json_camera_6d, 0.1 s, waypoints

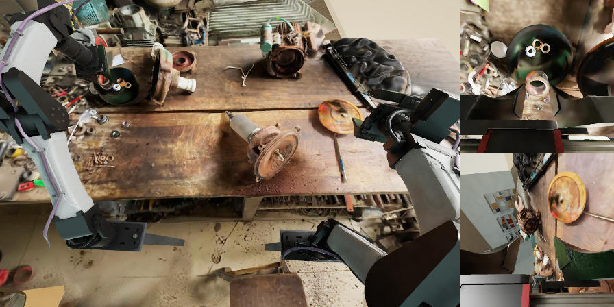R 383 -131 538, 27 -54 80, -13 80 58, 76. L -470 -277 709, -1 0 100, 99 -12 1, 51. Camera 613, -2 -45 -89
{"right": {"position": [0.383, -0.131, 0.538], "rotation": [0.954, 0.262, -0.147, -0.132, 0.803, 0.581], "gripper": 0.076}, "left": {"position": [-0.470, -0.277, 0.709], "rotation": [-0.125, -0.992, 0.002, 0.992, -0.125, 0.011], "gripper": 0.051}}

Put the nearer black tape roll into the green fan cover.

{"right": {"position": [0.382, -0.131, 0.539], "rotation": [0.952, 0.269, -0.146, -0.137, 0.801, 0.583], "gripper": 0.076}, "left": {"position": [-0.466, -0.268, 0.778], "rotation": [-0.174, -0.984, 0.045, 0.983, -0.171, 0.061], "gripper": 0.010}}
